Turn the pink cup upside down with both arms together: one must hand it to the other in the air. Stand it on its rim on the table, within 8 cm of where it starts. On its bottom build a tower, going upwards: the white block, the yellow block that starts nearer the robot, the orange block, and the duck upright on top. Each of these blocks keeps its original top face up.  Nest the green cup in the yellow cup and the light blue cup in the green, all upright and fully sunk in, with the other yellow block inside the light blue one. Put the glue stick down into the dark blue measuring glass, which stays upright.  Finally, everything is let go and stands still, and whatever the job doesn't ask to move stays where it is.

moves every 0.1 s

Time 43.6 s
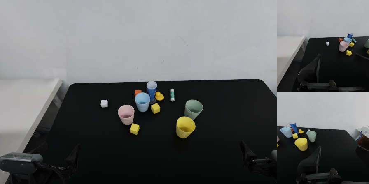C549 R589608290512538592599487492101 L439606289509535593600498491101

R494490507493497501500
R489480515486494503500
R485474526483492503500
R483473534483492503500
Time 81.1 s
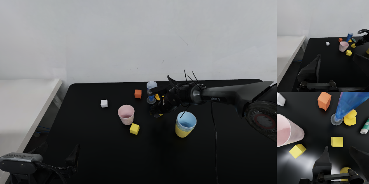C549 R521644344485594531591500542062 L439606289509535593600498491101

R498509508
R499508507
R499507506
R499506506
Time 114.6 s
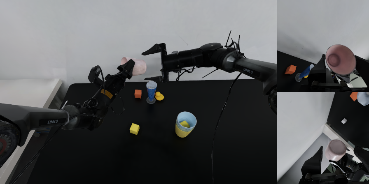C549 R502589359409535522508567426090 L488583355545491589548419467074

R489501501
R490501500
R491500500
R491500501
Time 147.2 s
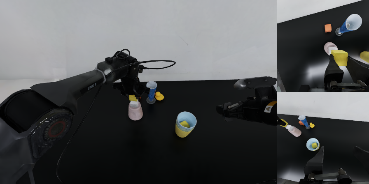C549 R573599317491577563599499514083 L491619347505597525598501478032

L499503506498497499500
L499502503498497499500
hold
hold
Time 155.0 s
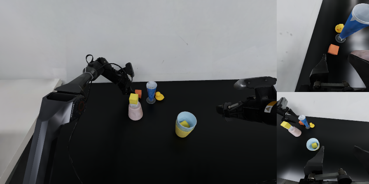C549 R573599317491577563599499514083 L488641376556582511521499402069

hold
hold
hold
hold
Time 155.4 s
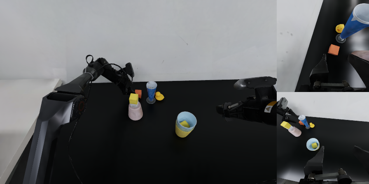C549 R573599317491577563599499514083 L488641376556582512521500402069

hold
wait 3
L506508502500501500500
L511516503
L513520503501502500500
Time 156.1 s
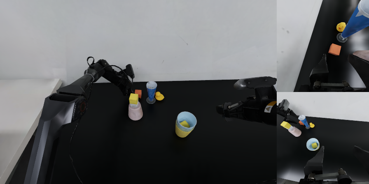C549 R573599317491577563599499514083 L488645377556582511521499402069

L511513502
L513508502
L513505504
L512506504
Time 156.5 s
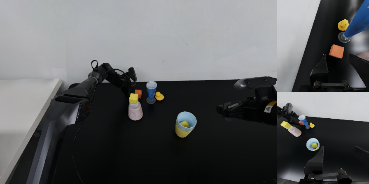C549 R573599317491577563599499514083 L491649377556582511520499402069

L511506503
L510506502
L510504502
L510504502
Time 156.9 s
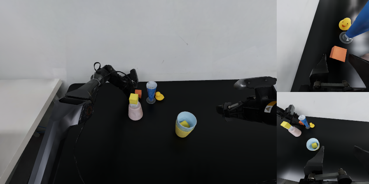C549 R573599317491577563599499514083 L492652377556582511520500402069

L510503502
L508501502
L507499502
L505498502
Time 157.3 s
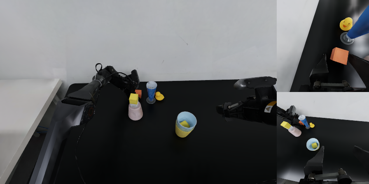C549 R573599317491577563599499514083 L493653378556582511520500402069

L505497501
L504497500
L504497500
L504498501500500500460
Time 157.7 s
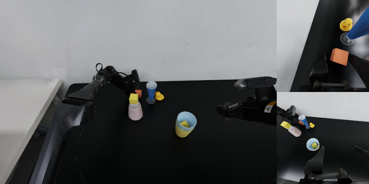C549 R573599317491577563599499514083 L494653378556582511520500402061

L503498501500500500460
L501499500500500500473
L499502498500501501492
L499502498500501501494
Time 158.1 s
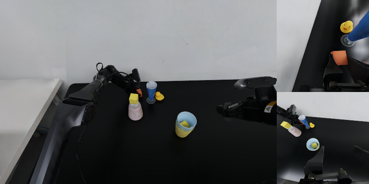C549 R573599317491577563599499514083 L495652379556582512521500402033

L499502498499501501494
L499501498499500501494
L500501499500500500504
hold
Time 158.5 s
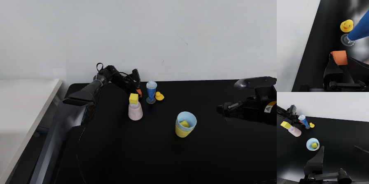C549 R573599317491577563599499514083 L495653378556582512520501402033

hold
hold
hold
L493487504
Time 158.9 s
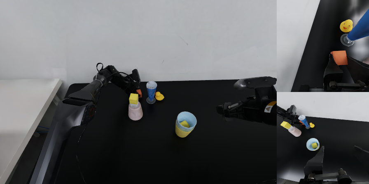C549 R573599317491577563599499514083 L495653378556582512520500402033

L485475508501499500500
L475457513504498499500
L467445516506496499500
L465434515507495499500
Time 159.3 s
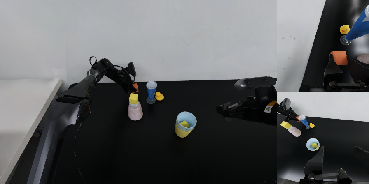C549 R573599317491577563599499514083 L489641382557581516522504403033

L467433508507496500500
L482439490503498500500
L494444475
L504458467498501500500
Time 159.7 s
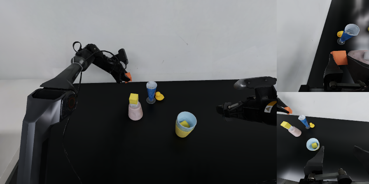C549 R573599317491577563599499514083 L483621379556580520525507403033

L511468464498503501500
L515476464497503501500
L514480462497503501500
L511481463498502500500
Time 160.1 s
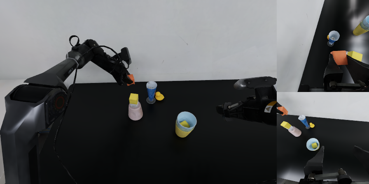C549 R573599317491577563599499514083 L488613365557581514520502402033

L509483468499502500500
L506486478
L505492482501500500500
L504497485501500500500
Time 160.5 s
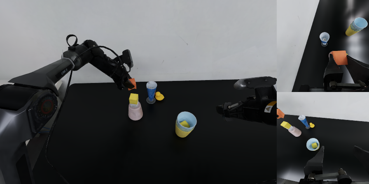C549 R573599317491577563599499514083 L489610355556582511519500402033

L504500487
L504499490501501500500
L503498492
L503497494
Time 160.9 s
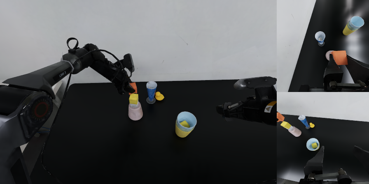C549 R573599317491577563599499514083 L490612351555583509517499402032

L502497495
L503498495501500499500
L503498495
L502497497
